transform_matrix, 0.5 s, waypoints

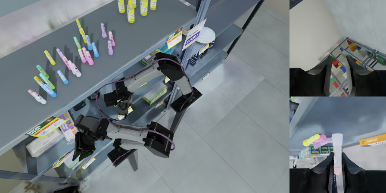R 252 28 70, 41 -28 -87, 72 68 12, 14. L 89 444 111, 10 79 -61, -42 -52 -74, 26. Camera -228 296 967, 37 -31 -87, -64 -77 0
right matrix: -0.555 0.722 0.413 0.252 0.676 0.680 -0.282 0.028 -0.485 0.123 -0.866 0.070; gripper: 0.014
left matrix: 0.904 -0.415 0.103 0.089 -0.330 -0.523 0.786 0.444 -0.272 -0.744 -0.610 0.111; gripper: 0.026

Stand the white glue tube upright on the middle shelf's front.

right matrix: -0.592 0.673 0.444 0.250 0.544 0.739 -0.397 0.018 -0.595 0.007 -0.804 0.050; gripper: 0.000
left matrix: 0.904 -0.415 0.104 0.089 -0.331 -0.523 0.786 0.444 -0.272 -0.744 -0.610 0.111
